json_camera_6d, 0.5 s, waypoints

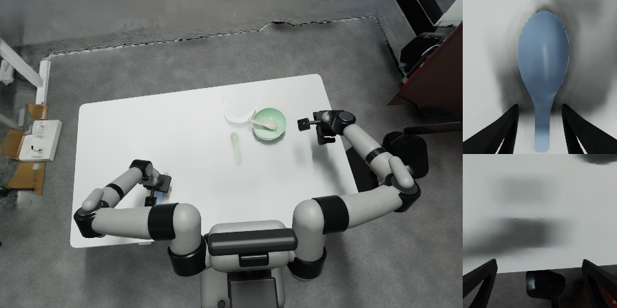R 363 -86 1184, 0 35 94, -6 -94 35, 89. L -301 144 1252, 1 36 93, -98 -17 8, 44. Camera 1232, -1 -35 -94
{"right": {"position": [0.363, -0.086, 1.184], "rotation": [-0.998, 0.053, -0.023, -0.058, -0.935, 0.350], "gripper": 0.089}, "left": {"position": [-0.301, 0.144, 1.252], "rotation": [-0.189, 0.917, -0.350, -0.982, -0.172, 0.078], "gripper": 0.044}}

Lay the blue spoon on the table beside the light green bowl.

{"right": {"position": [0.363, -0.086, 1.184], "rotation": [-0.998, 0.053, -0.023, -0.057, -0.935, 0.350], "gripper": 0.090}, "left": {"position": [-0.301, 0.144, 1.252], "rotation": [-0.189, 0.917, -0.350, -0.982, -0.172, 0.078], "gripper": 0.000}}
